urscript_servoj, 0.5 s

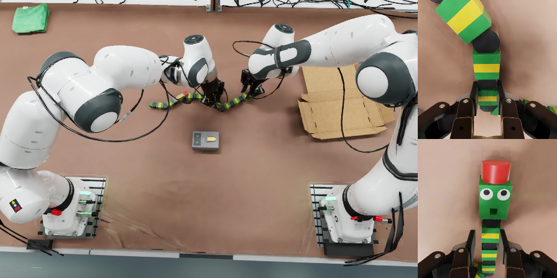R joints 17 33 16 -116 17 146 75, 469 -159 35, -17 26 -95, -85 -52 1, 34. L joints -51 46 4 -92 -32 138 -78, 422 -30 21, -19 -24 -95, 79 -61 -1, 25. Camera -142 -15 1094, 35 1 -94, 2 -100 -1
servoj([0.3012, 0.5691, 0.2799, -2.0290, 0.2924, 2.5525, 1.3116]) # right
rq_move(157) # right
servoj([-0.8860, 0.8088, 0.0653, -1.6135, -0.5629, 2.4016, -1.3556]) # left
rq_move(182) # left

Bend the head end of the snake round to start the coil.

servoj([0.3298, 0.7381, 0.2710, -1.7481, 0.1651, 2.3823, 1.1880]) # right
rq_move(156) # right
servoj([-0.8821, 0.8085, 0.0630, -1.6089, -0.5659, 2.3973, -1.3501]) # left
rq_move(255) # left
